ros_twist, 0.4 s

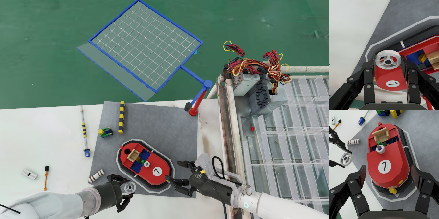R 491 -34 155, 31 74 -60, 69 -61 -40, 74. L 424 124 106, 12 -32 -94, 91 41 -2, 41. Camera 447 23 918, 34 -3 -94, 3 -100 4

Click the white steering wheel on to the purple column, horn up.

right_twist: {linear: {x: -0.059, y: -0.026, z: -0.074}, angular: {x: -0.19, y: -0.37, z: 0.14}}
right_gripper: {position: 0.039}
left_twist: {linear: {x: 0.102, y: -0.067, z: 0.070}, angular: {x: 0.01, y: -0.02, z: 0.18}}
left_gripper: {position: 0.000}
